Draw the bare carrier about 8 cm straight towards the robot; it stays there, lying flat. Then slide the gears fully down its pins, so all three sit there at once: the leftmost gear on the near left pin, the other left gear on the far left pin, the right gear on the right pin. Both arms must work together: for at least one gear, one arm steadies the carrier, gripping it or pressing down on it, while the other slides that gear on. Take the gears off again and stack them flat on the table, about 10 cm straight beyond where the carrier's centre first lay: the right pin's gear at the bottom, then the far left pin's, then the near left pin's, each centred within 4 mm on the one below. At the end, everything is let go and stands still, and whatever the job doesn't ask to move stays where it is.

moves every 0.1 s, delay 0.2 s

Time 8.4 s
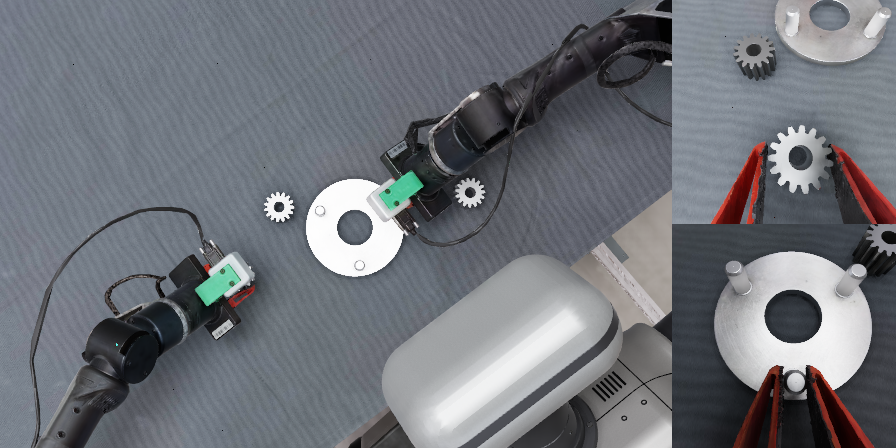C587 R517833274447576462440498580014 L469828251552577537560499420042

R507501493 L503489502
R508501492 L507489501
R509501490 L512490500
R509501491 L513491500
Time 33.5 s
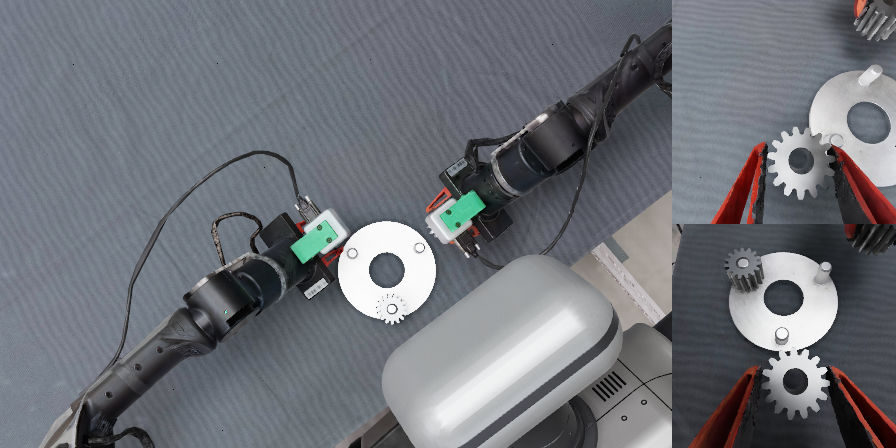C587 R534822267448577463440498580042 L499823264551577538560500420043

R495497493 L507497496
R495498494 L507497497
R495499494 L507498497
R495499493 L508498496
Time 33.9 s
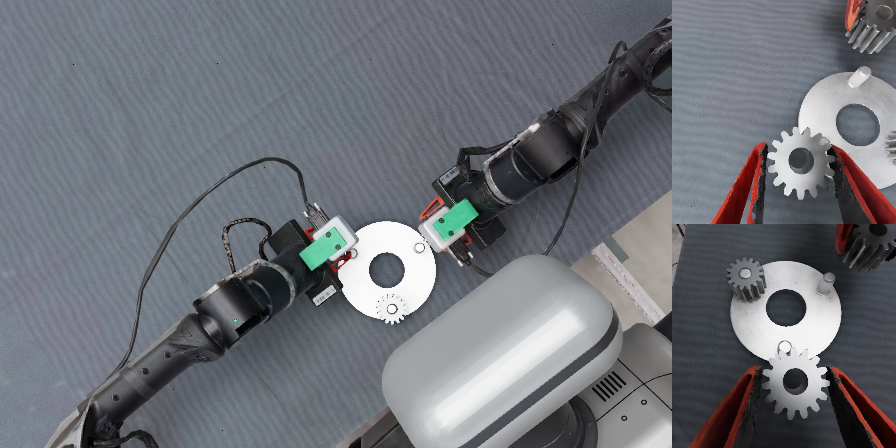C587 R533822265448577463440498580042 L501823262551577538560500420043

R495499493 L508498496
R495498494 L508498497
R495498495 L507498498
R496499496 L508497498
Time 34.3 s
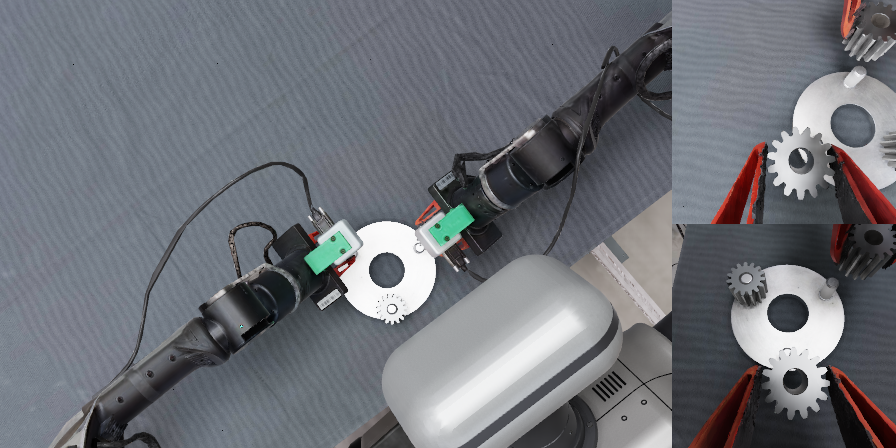C587 R531823263448577463440498580042 L503824261551577538561500420043

R496499496 L508497498
R497499497 L507497498
R496499496 L507498498
R496500496 L507498498
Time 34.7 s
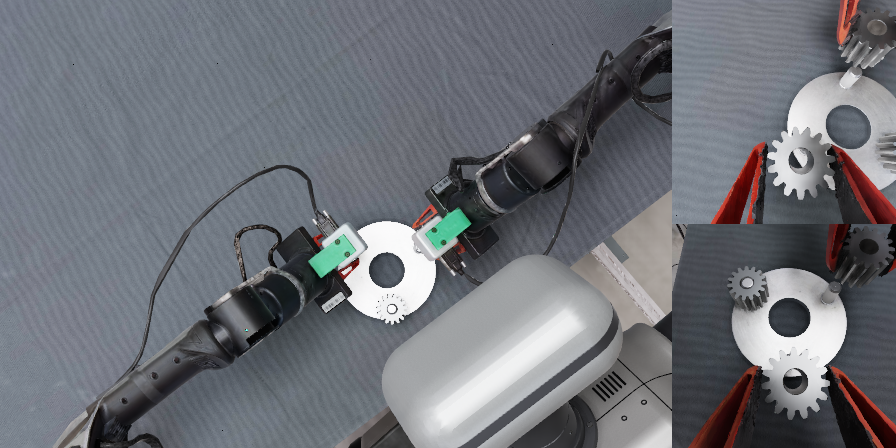C587 R531823262448577463440498580042 L504824260551577538561499420043

R496500496 L507498498
R496500496 L508498498
R497500497 L507498499
R498501498 L506499499
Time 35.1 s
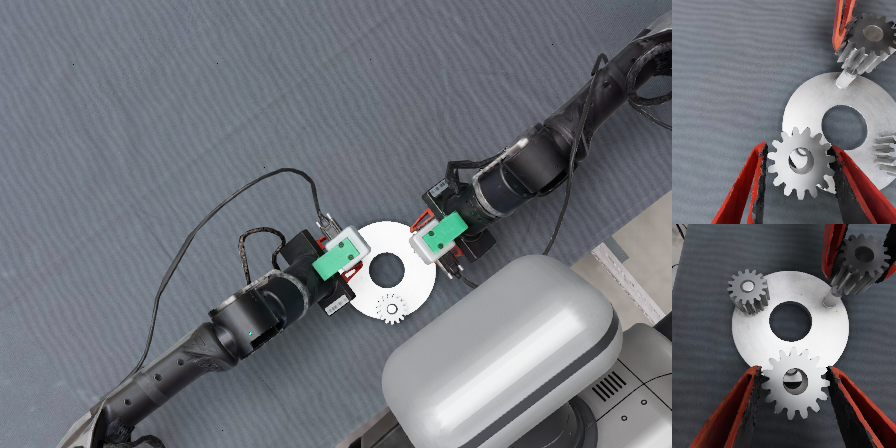C587 R530823261448577463440498580042 L505825259551577538561500420043

R498502498 L505500500
R497501498 L505500500
R497499498 L504498501
R498498498 L503497501
